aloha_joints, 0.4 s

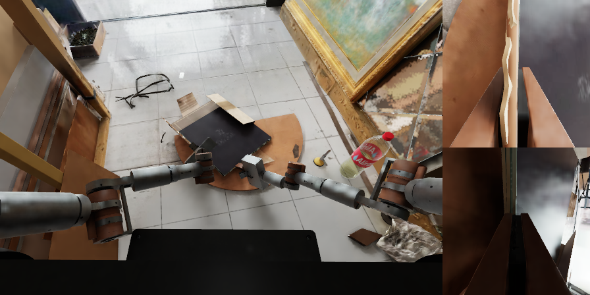R joints -65 82 36 -41 -18 -8 -36, 606 -74 63, 56 64 -53, 45 31 84, 0. L joints -113 -107 145 -39 27 65 -131, 652 114 117, 54 17 -83, 67 -68 30, 2. Torso joints 22. Base. Camera 154 -2 961, 53 1 -85, 1 -100 -1
[-1.970, -1.872, 2.539, -0.683, 0.471, 1.130, -2.280, 0.03, -1.140, 1.425, 0.631, -0.711, -0.308, -0.133, -0.630, 0.00, 0.022, 0.000, 0.000, 0.000]

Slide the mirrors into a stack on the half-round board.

[-1.969, -1.872, 2.539, -0.683, 0.470, 1.129, -2.283, 0.00, -1.146, 1.407, 0.625, -0.744, -0.301, -0.125, -0.631, 0.25, 0.022, 0.000, 0.000, 0.000]
